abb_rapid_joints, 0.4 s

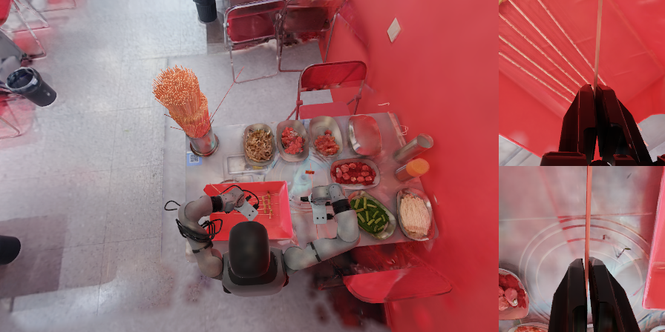R joints -108 -92 95 8 -6 -80 73, 207 -266 174, -7 -13 -99, 4 99 -13, 2. L joints -129 44 -117 -19 -44 24 -55, 217 49 118, -14 -2 -99, -72 68 9, 2. Camera 32 9 1161, 35 -1 -94, -5 -100 -1
T_ROB_R: MoveAbsJ [-108.0,-92.5,95.3,7.7,-5.7,-80.3,73.5], vmax, fine, tool0;
T_ROB_R: g_MoveTo 1.9;
T_ROB_L: MoveAbsJ [-128.8,44.2,-117.0,-19.0,-44.2,24.2,-55.1], vmax, fine, tool0;
T_ROB_L: g_MoveTo 1.7;

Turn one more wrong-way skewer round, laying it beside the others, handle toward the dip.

T_ROB_R: g_MoveTo 0.0;
T_ROB_L: MoveAbsJ [-116.8,44.0,-101.3,-23.1,-77.8,59.9,-22.2], vmax, fine, tool0;
T_ROB_L: g_MoveTo 0.2;
